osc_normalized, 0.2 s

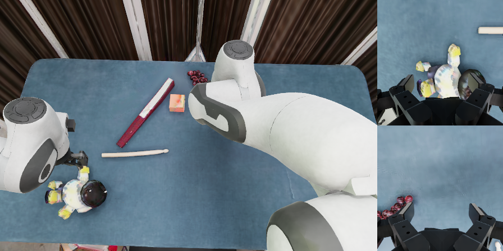R 619 -92 95, 2 3 -100, -99 12 -1, 85. L 372 368 140, -12 20 -97, 12 -97 -21, 85. Camera 228 -9 879, 38 2 -92, 7 -100 1

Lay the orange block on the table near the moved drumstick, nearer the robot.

[0.058, 0.167, -0.007, 0.000, 0.000, 0.000, -1.00, -0.008, 0.000, 0.007, -0.004, -0.001, -0.003, -1.00]
